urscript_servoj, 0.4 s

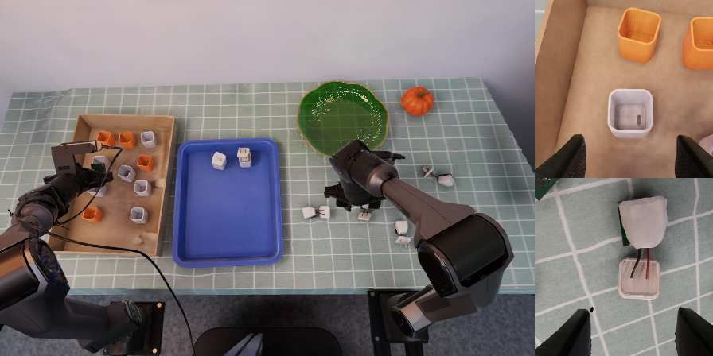R joints 25 98 -55 -12 66 44, 235 -229 78, -14 -27 -95, -19 -94 29, 41. L joints 28 97 -40 93 -17 -75, 357 415 77, 63 4 -77, 4 -100 -2, 47. Camera -3 -2 900, 36 -1 -93, -4 -100 0
servoj([0.4355, 1.7106, -0.9637, -0.2079, 1.1466, 0.7720]) # right
rq_move(149) # right
servoj([0.4897, 1.6862, -0.6936, 1.6220, -0.2915, -1.3138]) # left
rq_move(134) # left

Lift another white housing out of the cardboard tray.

servoj([0.4053, 1.8109, -0.9882, -0.1944, 1.1691, 0.7811]) # right
rq_move(147) # right
servoj([0.4296, 1.7822, -0.7205, 1.3730, -0.2155, -1.0726]) # left
rq_move(136) # left
